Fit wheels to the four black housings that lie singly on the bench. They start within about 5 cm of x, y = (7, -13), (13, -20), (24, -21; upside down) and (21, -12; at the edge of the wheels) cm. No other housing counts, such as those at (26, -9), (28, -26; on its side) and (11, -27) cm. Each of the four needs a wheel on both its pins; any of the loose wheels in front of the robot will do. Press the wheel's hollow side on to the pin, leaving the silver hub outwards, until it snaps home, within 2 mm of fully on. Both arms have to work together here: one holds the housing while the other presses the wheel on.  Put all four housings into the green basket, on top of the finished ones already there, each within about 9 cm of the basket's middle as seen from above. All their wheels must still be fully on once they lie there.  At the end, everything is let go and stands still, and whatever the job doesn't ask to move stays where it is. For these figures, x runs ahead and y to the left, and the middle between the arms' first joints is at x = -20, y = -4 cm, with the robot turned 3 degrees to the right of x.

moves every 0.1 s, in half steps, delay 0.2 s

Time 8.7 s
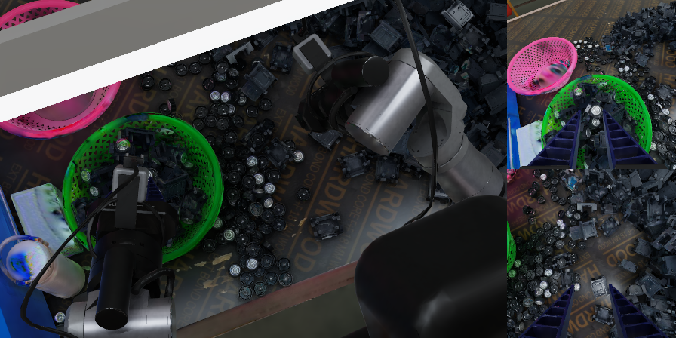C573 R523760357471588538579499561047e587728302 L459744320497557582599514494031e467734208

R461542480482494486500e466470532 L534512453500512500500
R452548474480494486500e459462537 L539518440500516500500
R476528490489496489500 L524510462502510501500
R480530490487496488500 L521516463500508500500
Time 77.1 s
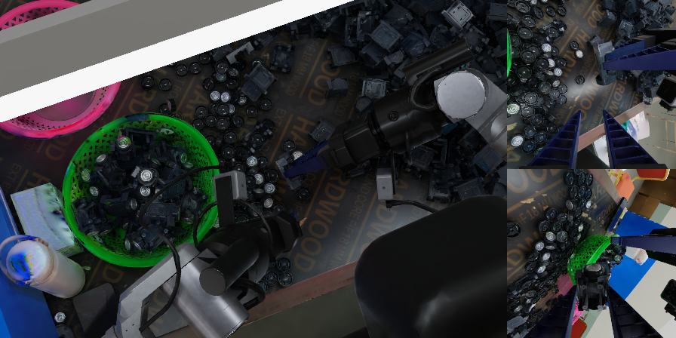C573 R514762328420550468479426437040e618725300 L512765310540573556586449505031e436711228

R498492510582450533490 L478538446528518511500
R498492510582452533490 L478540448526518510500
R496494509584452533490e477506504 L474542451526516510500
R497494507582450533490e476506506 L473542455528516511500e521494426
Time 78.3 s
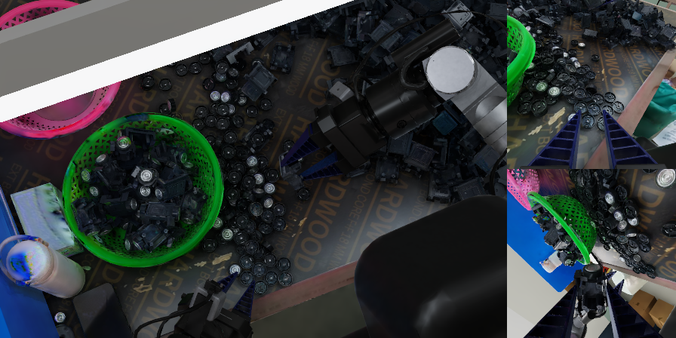C573 R514762328419550469559574467040e610725304 L497785290548543576587487452031e443709191

R500496506524486510490 L497514492508504501500
R499496504526484510490 L498512495506504502500
R500496504534480512490 L501508498507504503500
R499496504538480513490 L504508501510504502500
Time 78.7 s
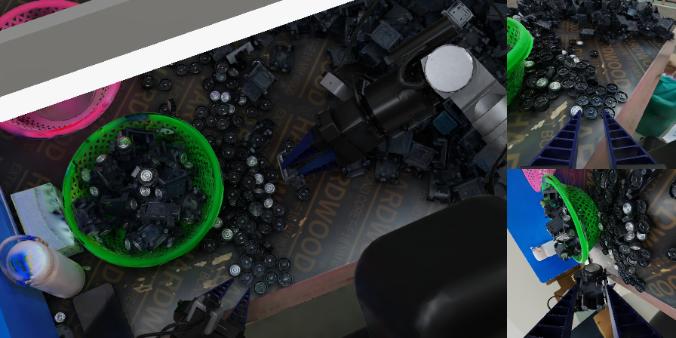C573 R513762328419550469555583492040e610725304 L495789288550539578585494448031e446712189

R499496502537478515490e493504495 L503510499510504502500
R499498502532480513490e493506495 L501510498508502501500
R498494506515492506490
R500494506
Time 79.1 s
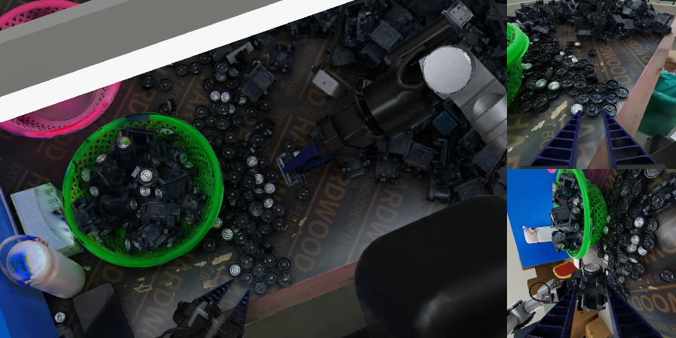C573 R514762328420551469545586523040e609725304 L495791287552535578583500445031e448714190

R500494506 L504498500
R500496506 L504498500
R500496506 L504498500
R500494506
R500494506
R500496506
R499496508
R500496506
R500494506
R500494506
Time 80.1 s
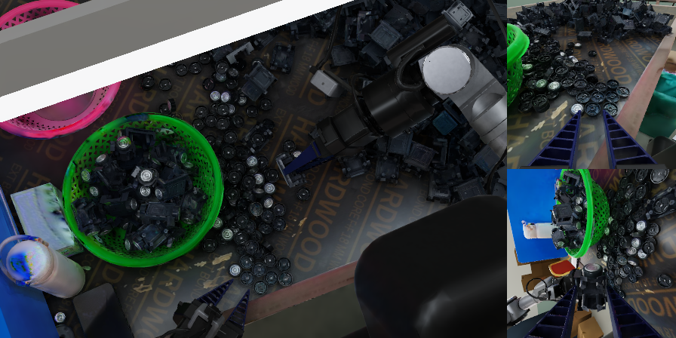C573 R514762328420551469544586527040e609725304 L495791288552534579584500445031e450715189

R500496506
R500496506
R500496506 L509500493500488500500
R500496506 L518502488498474499500
R500496506 L523502481498468499500
R500496506 L519500484500468500500
R499496504 L519502484498468499500
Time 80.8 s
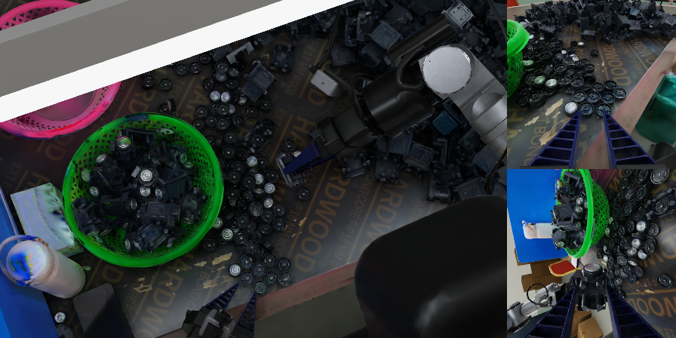C573 R514762328420551469544586527040e609725304 L498791286542534584589500455031e459717183

L517504483498466499500
L509512493500480500500
L500520500
L496522511
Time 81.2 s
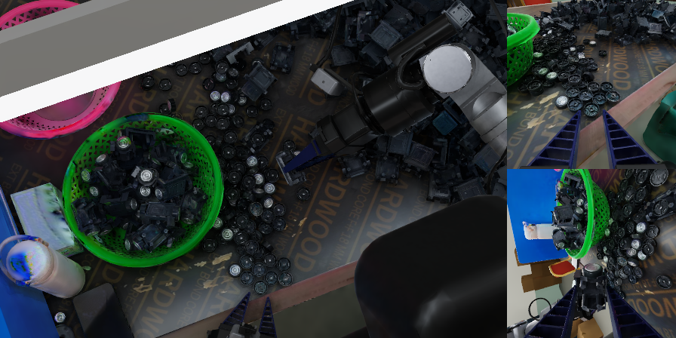C573 R514762329419551469544586527040e609725304 L503792283523534591597500476031e479718173

L500520515
L503514519
L504508521
L503504519
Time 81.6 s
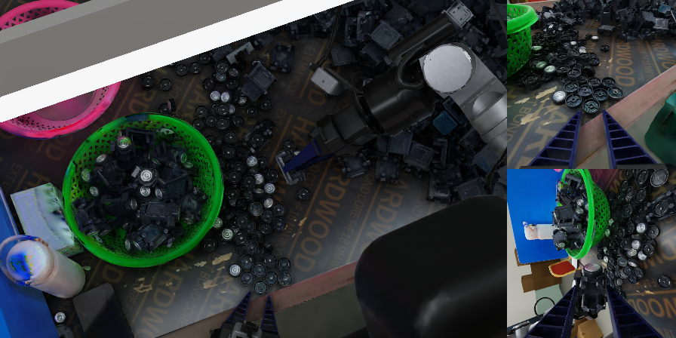C573 R513762329419551470544586527040e609725304 L503796285522534592597500477031e482721175

L501502513
L500502506
hold
L499502502500500500477
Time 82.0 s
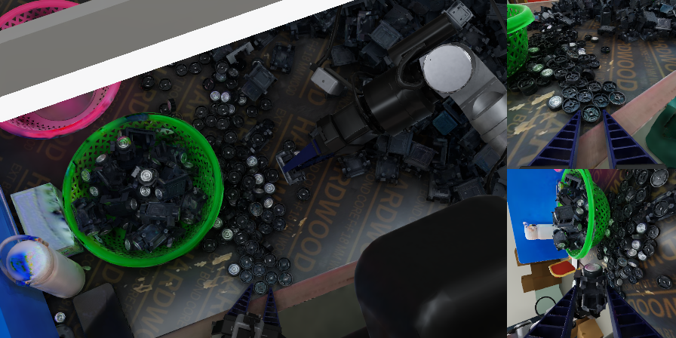C573 R513761329419551470544586527040e609725304 L503796288522534592597500477031e482723177

L499502502500500500477
L500500500500500500485
L500500500500500500485
L500500500500500500485
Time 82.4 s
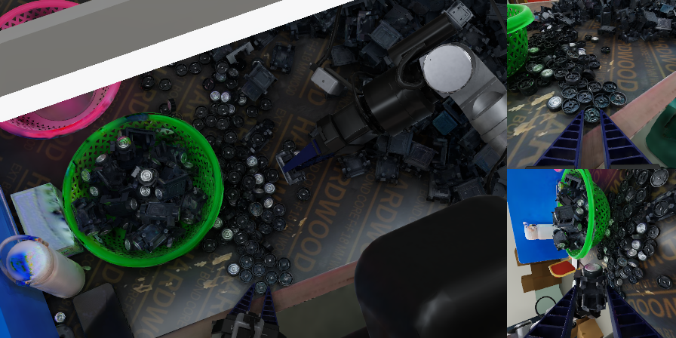C573 R513761329419551470544586527040e609725304 L503796288522534592597500477023e481723177

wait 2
L500484500495502502490
L500468500491502505490
L500456500486506509490
L501456498476508512490
L497460501472510517490
L499466504472512517490
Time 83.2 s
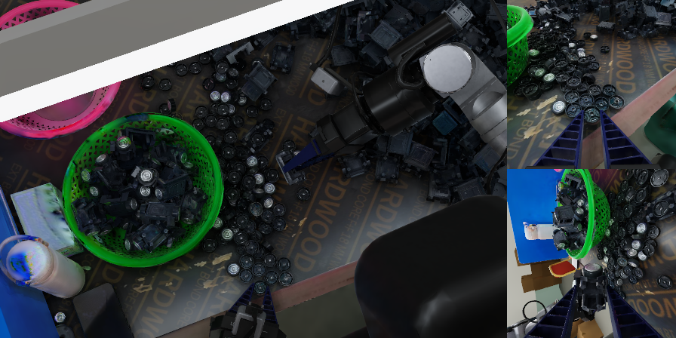C573 R513761329419551470544586527040e609725304 L503791287522545587597503474023e476719175

L497476503470512516490
L495484502469512518490
L491488501471512519490
L489490500471512519490e472528564
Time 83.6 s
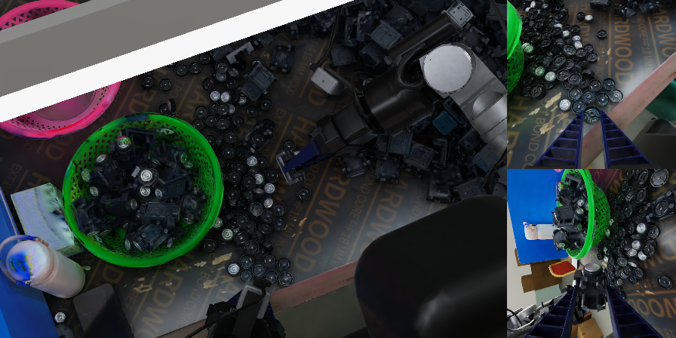C573 R513761329419551470544586527040e609725304 L501787286520567571594507466023e462718181

L487492499469512518490
L488492502469510518490
L485492500471510519490
L485492500471512519490
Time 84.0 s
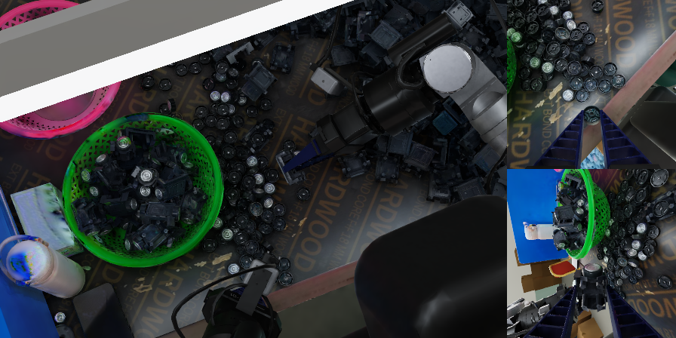C573 R513761329419551470544586527040e609725304 L499787284515585551590510457023e456723195

L483494500469512518490
L483496500469510518490
L483496500468510520490
L485496500468510520490e497496609
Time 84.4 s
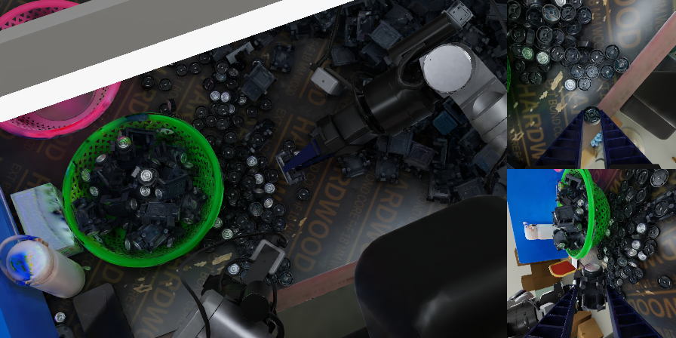C573 R513761329419551470544586527040e609725304 L495786282505597525584510447023e455728217

L487502501469510518490e463458630
L482510501468512520490
L478520502468512522490
L485526500468510522490e513460602
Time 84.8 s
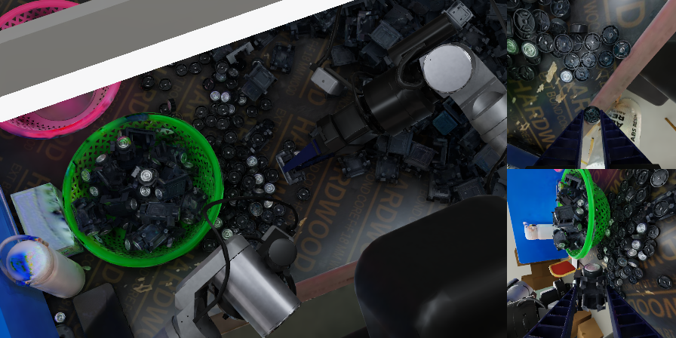C573 R513761329419551470544586527040e609725304 L493787281494600501579506439023e454725240

L487528501473508519490e522470580
L490526504481506514490
L493522501484506509490
L496514500489504506490e512482535
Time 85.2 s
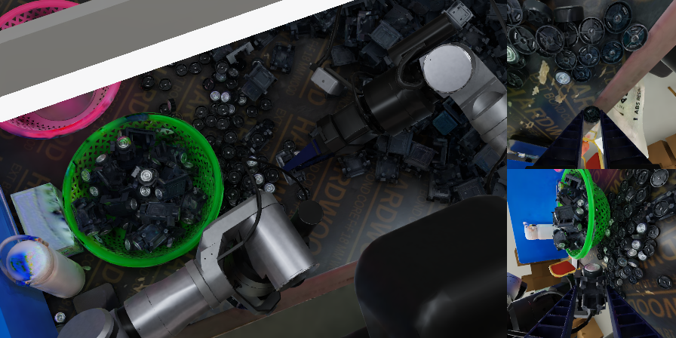C573 R513761329419551470544586527040e609725304 L491792281482597484575503433023e455719256

L496512500493502506490e506474535
L494512504494502504490
L497512503494500504490
L499506502
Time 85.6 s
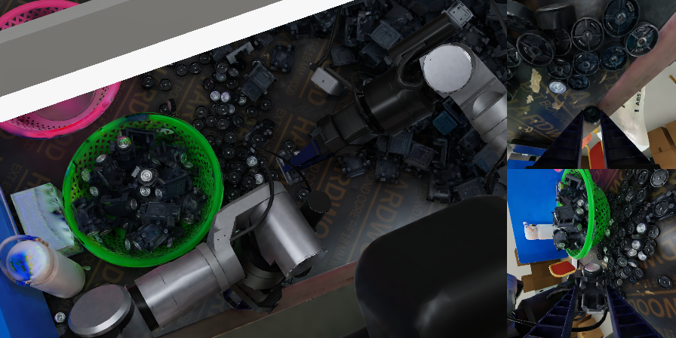C573 R513761329419551470544586527040e609725304 L491795280478595477573500431023e458717262

Le497486512
L499500502500500500514e496486511
L497500503502502501506
hold
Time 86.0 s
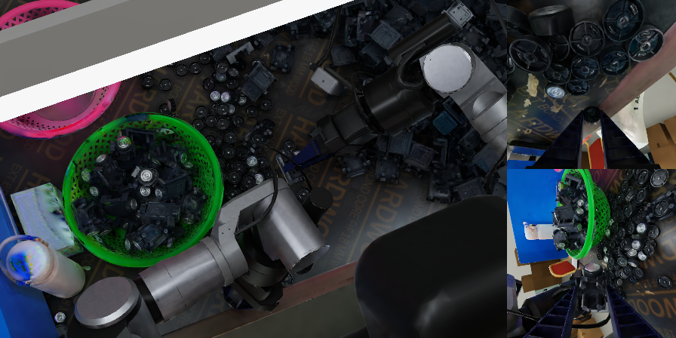C573 R513761329419551470544586527040e609725304 L491796280476594475573500431024e460716264

hold
hold
hold
hold
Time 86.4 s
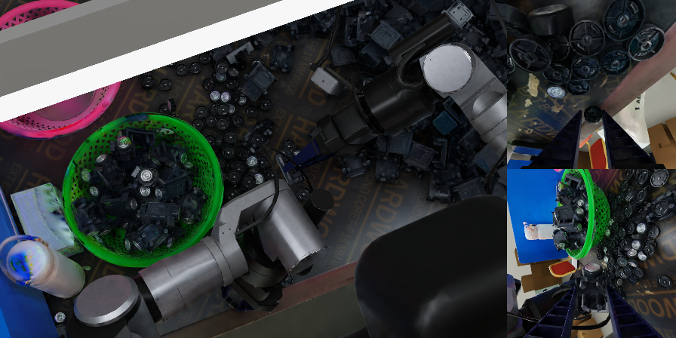C573 R513761329419551470544586527040e609725304 L491796281476594475572500431029e458715264

L499500502507500492500
L499500502515500484500
L500502496522498478500
L504500495526500474500e427470451
L503498493526500472500e428466443
L500498494526502474500
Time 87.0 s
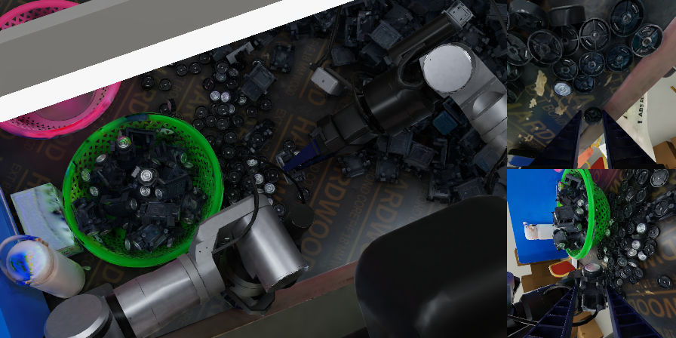C573 R513761329419551470544586527040e609725304 L490796281488599488573501431029e450713257

L502500490522500477500
L503498493518500481500
L502498494508500490500
L501500496
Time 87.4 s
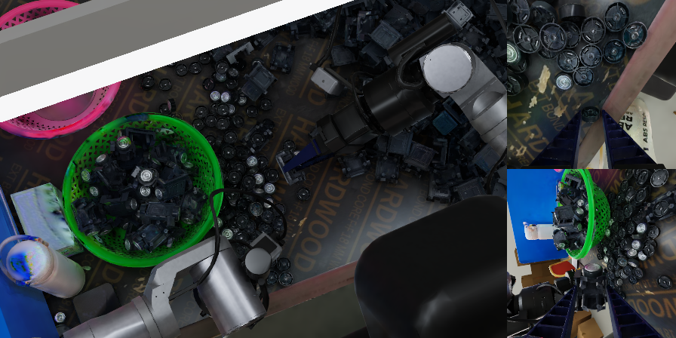C573 R513761329419551470544586527040e609725304 L490796281505600507573501431029e438708245

hold
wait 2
L499502497
L493504495
L493502497500500500479
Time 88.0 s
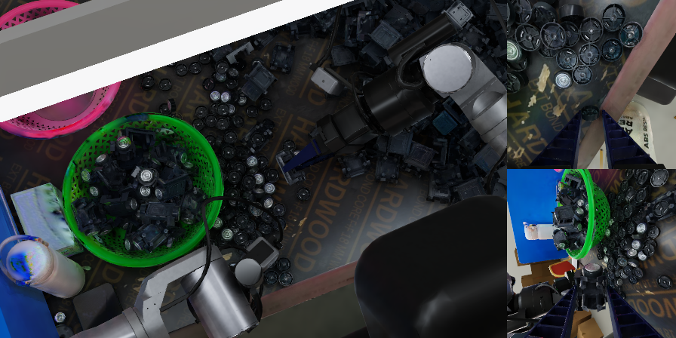C573 R513761329419551470544586527040e609725304 L490796281508599509573500431029e436707241

L496502499500500500479
L500500500500500500485
L498500499500500500485
L498500499500500500485
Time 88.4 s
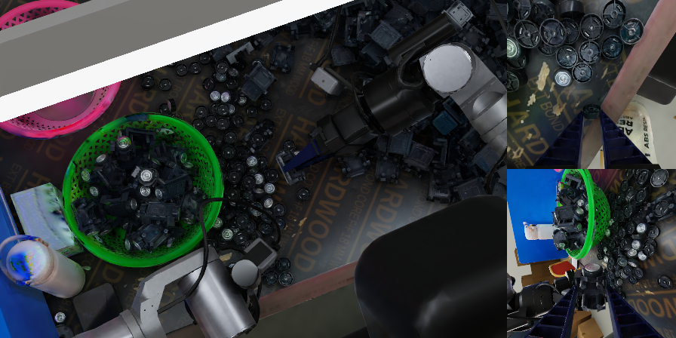C573 R513761329419551470544586527040e609725304 L490796280508599509573500431023e435706241

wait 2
L502488501500492494490
L504474501500482489490
L508458507500474485490
L516448513501472481490
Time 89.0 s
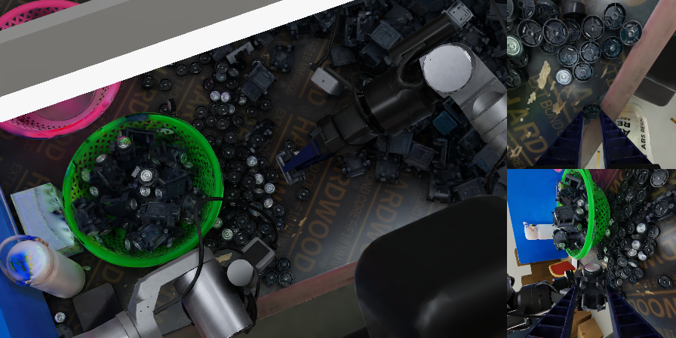C573 R513761329419551470544586527040e609725304 L490795280511599509575498434023e434705239

L525444523501470481490
L534444529501468481490
L537450536501470481490
L541454538501470481490
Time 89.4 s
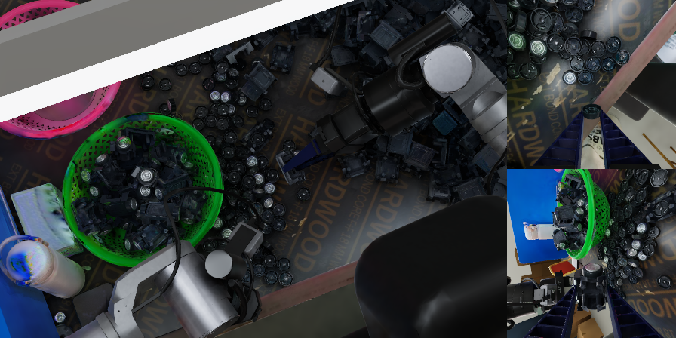C573 R513761329419551470544586527040e609725304 L494784283521597512587487452023e432702237

L545460544501470481490
L547462545501470481490
L545468548501468481490e520530510
L546470551501470481490e523534512
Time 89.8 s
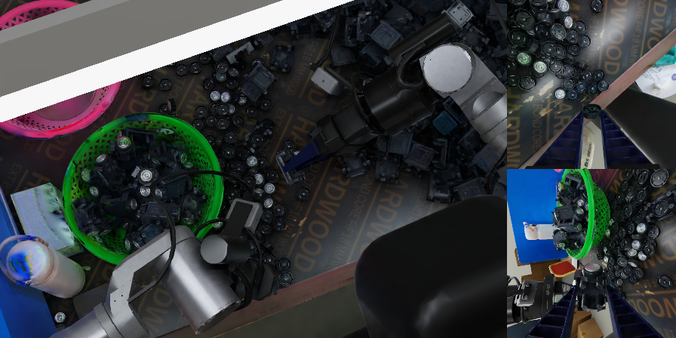C573 R513761329419551470544586527040e609725304 L503775291531593518593474473023e433703238

L543476549500470483490
L542478551500468483490
L537480552501470481490
L532484549500474483490
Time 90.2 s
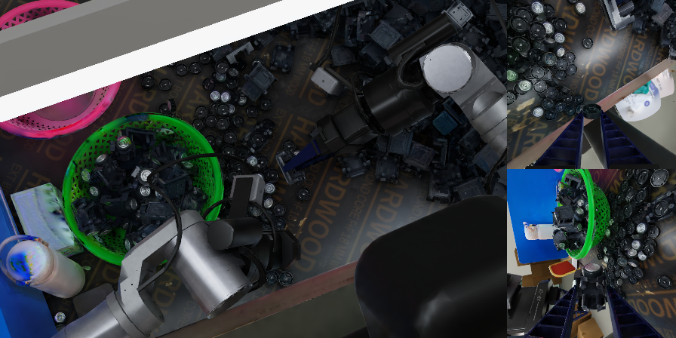C573 R513761329419551470544586527040e609725304 L512769301538588527592461495023e437708241

L521490534500480489490
L516492530500484489490
L512494530500484489490
L509496527499484491490
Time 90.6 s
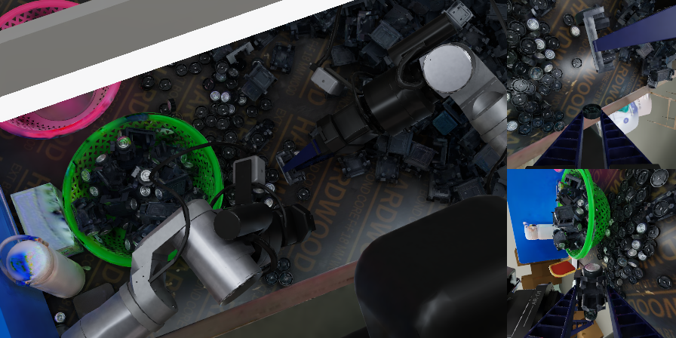C573 R513761329419551470544586527040e609725304 L518766310542584535587452510023e441713244

L507496520499488493490
L504498517500492496490
L500498515500492496490
L499498514500490494490
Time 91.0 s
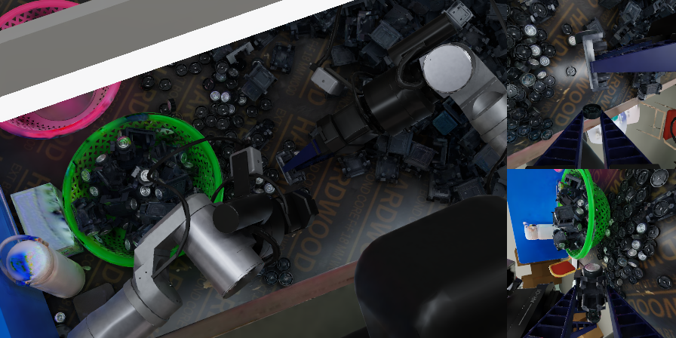C573 R513761329419551470544586527040e609725304 L520765315544581538583447518023e443715244

L499498514500490494490
L499500514500490494490
L499500513500492496490
L498500506
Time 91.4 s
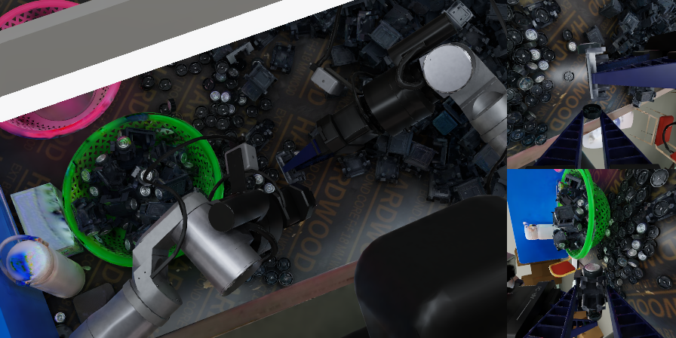C573 R513761329419551470544586527040e609725304 L520765318545579541579443523023e444716243

L499500502
Le505508498
hold
hold
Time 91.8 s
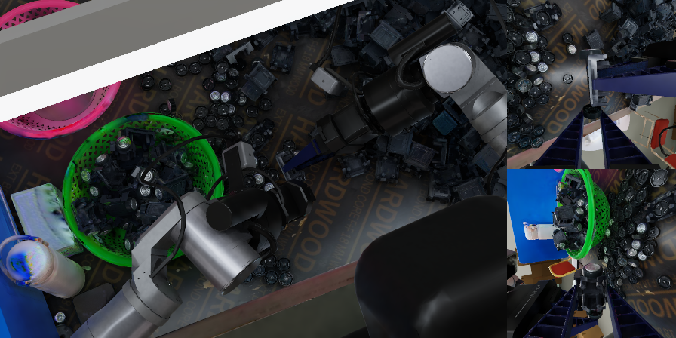C573 R513761329419551470544586527040e609725304 L520764319545579543578442525023e444716243

hold
hold
L499500504
L500498506
L497496512
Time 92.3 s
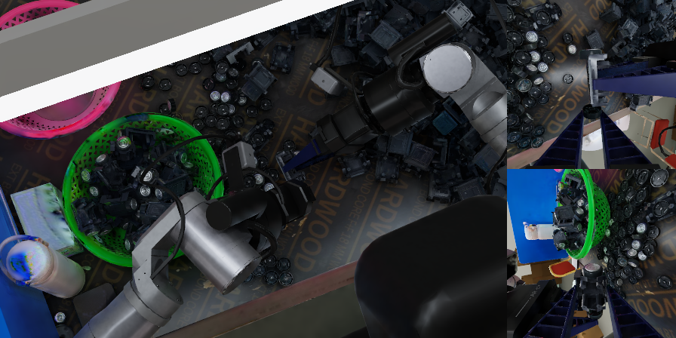C573 R513761329419551470544586527040e609725304 L520765319545579542578442526023e445717243

L496494516
L496496511
L498496510
L495496513
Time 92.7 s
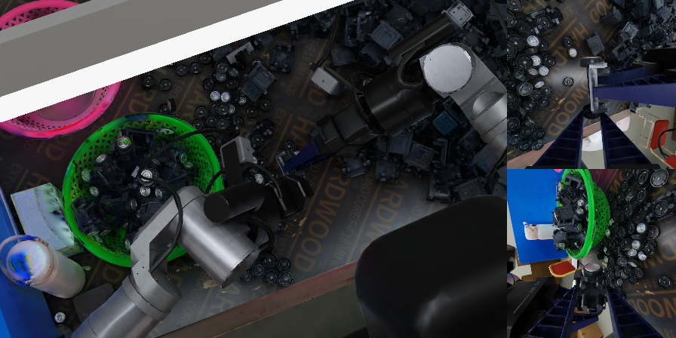C573 R513761329419551470544586527040e609725304 L519764321545579542578442526023e445717244

L495496513
L493498512
L495498513
L496498511
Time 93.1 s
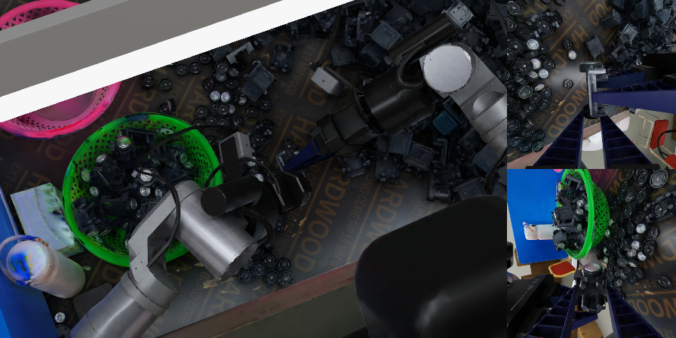C573 R513762329419551470544586527040e609725304 L519764322545579542578442526023e445716245

L494498509
L494498509
L494498509
L494496509
L494496509
L494498509
L494498509
L494496509
L494496509
L494498509
L494498509
L494498509
L494496509
L494496510
L494494510
L494494510
L494494510
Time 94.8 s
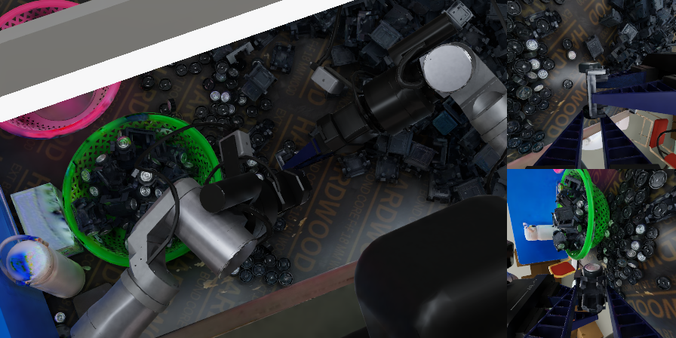C573 R513762329419551470544586527040e609725304 L519764322545579541577442526023e445716246

L496496509
L498498506
L498498506
L498498506
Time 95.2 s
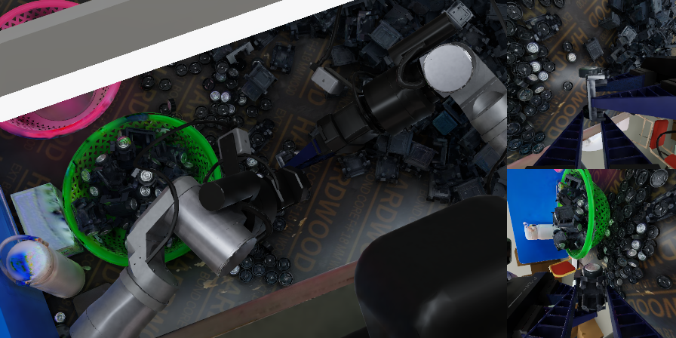C573 R513761329419551470544586527040e609725304 L518763323545579542578442526023e445716246

L498498506
L498498506
L499498504
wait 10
L501500498
L502504494
L502502494500500500514
L501502496500500500508
L501502496500500500505
R501502503 L502502494
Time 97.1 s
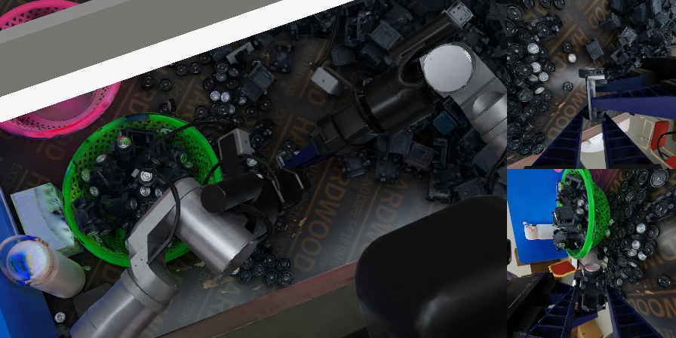C573 R513761329419551469543586527040e609725304 L518764323544579543578443525029e445716246

R501502503 L503502493
L503504493
R501504503 L506502481498500499509
R501504503 L507498466498500499509
L503504445506502507505
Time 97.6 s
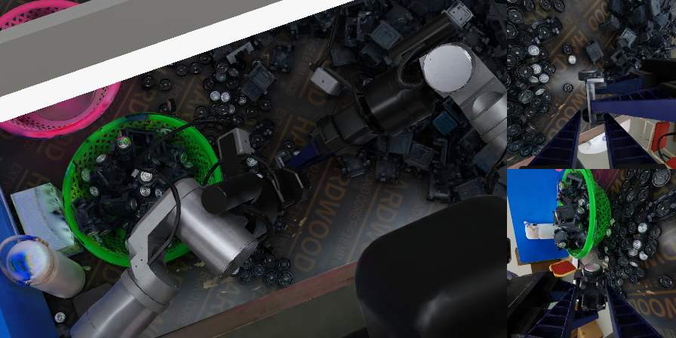C573 R513761329419550469543586527040e609725304 L518763324544579544578443525033e445716245

L495512431514504512500
R496484500509498499490 L490522423519504516491
R488466497515496500490 L483526431524504520491
R468454494522492500490 L483532435524504520494
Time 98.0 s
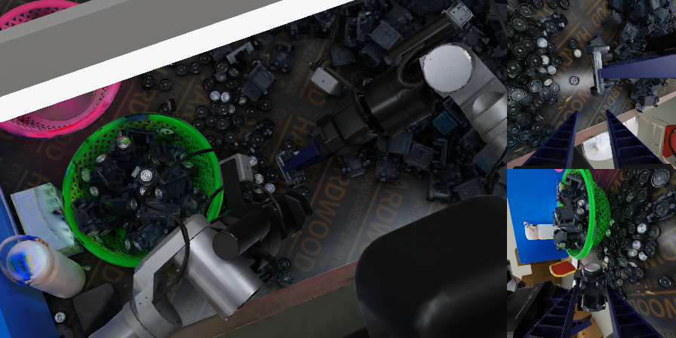C573 R513761329419551470544585528040e609725304 L516764315538577551582447520038e443717236

R452454491525490497490 L483532441522504520500
R456462491520492499490 L491526453513502512500
R451468487519494501490 L490526460511502511500
R442472488520494499490 L483528463517502516500
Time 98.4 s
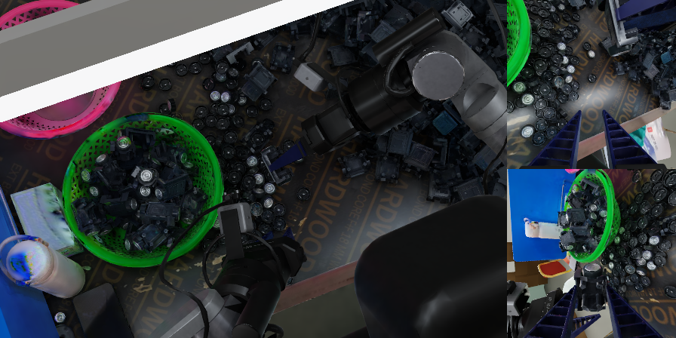C573 R507753328422556474543580542040e607724307 L511769305527571565590457509031e443719217

R436466483520492499490 L485534457514502514500e523498415
R437474485520492499490 L483538457514502514500
R431478483522490500490 L479536461517500516500
R435480485520492499490 L481538460514500514500
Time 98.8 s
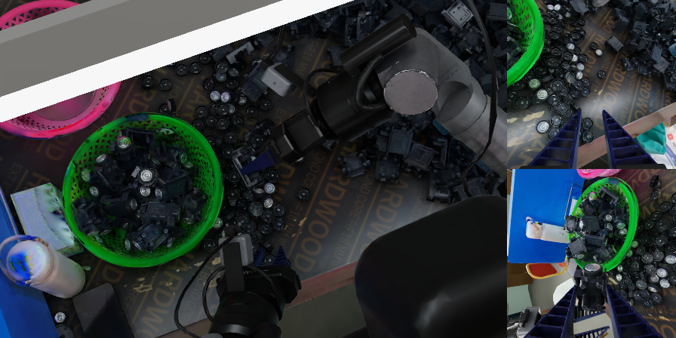C573 R496748326423560479542573554040e600722311 L507773300520564575595468502031e446719203

R435484485518492499490 L483540463514500512500
R431488483520492497490 L479540466518500514500
R433490484520494499490 L478544463514500514500
R433494484520492499490 L480544468514498514500
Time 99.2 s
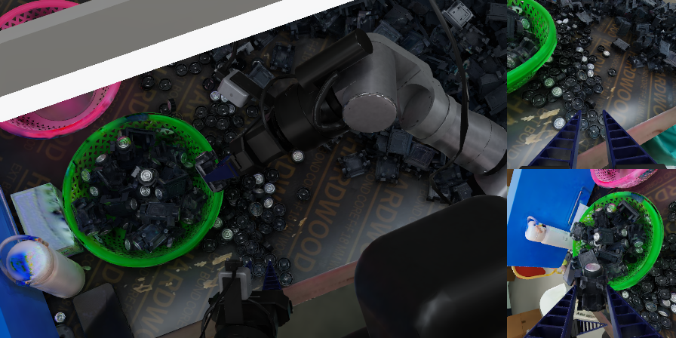C573 R482745323425564484540563566040e589720314 L502779294514553584598479497031e455718188

R433500484519492497490 L480540475517498516500
R435500485519492497490 L481534477511498511500
R464500492511496500490 L484534476503498508500
R461506491511496500490 L488530482507498509500e470506516
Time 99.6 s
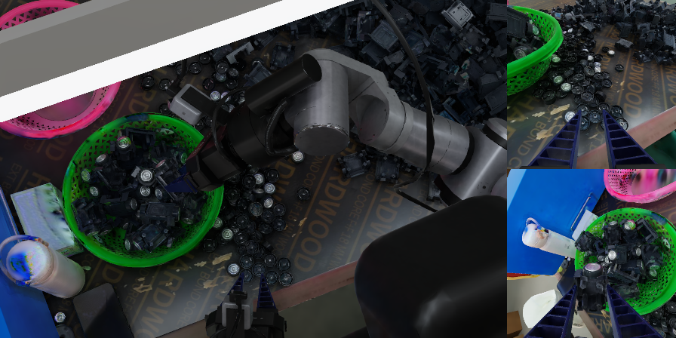C573 R468744320427567489537553577040e577716315 L499784291510541591599491494031e471718176

R444514490518496499490e460468510 L497524490513500512500
R436514481520492497490e452460513 L502522494512502509500
R444528490521492496490 L504516495505502504500
R442538488520494497490 L501506496
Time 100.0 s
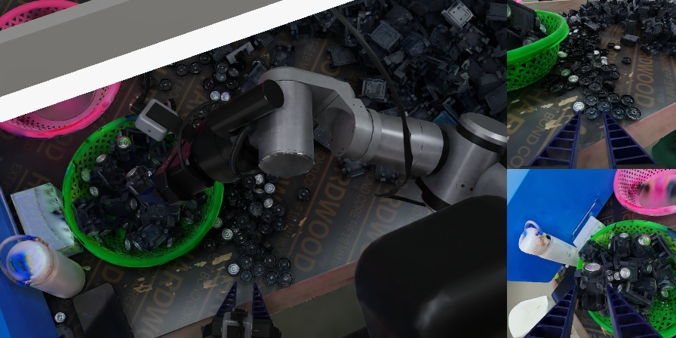C573 R458746317427568494535544583040e569713315 L497789288506535593600499494031e471719177

R449538488519494497490
R464540492519494497490e468476498
R475540497516494498490e481476505
R487540501514494497490
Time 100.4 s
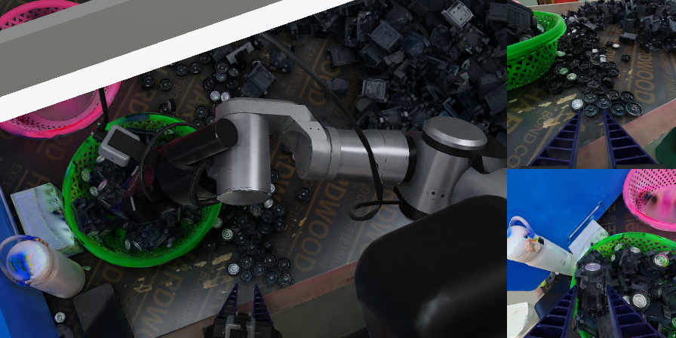C573 R446754314428570501531530590040e559709313 L497791288506534594600500493031e469720179

R489530500512496498490
R490520498509498499490
R494516500507498499490e493482508
R496516499507498499490e495478513
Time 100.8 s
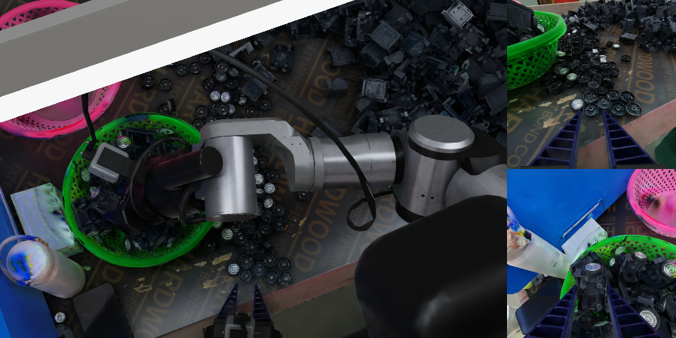C573 R444760315429570505528522593040e557707312 L497791288506534594600500494031e469720179

R500514506509498499490
R501512503506498500490
R499510502504498500490
R500514500505498498490e493486506
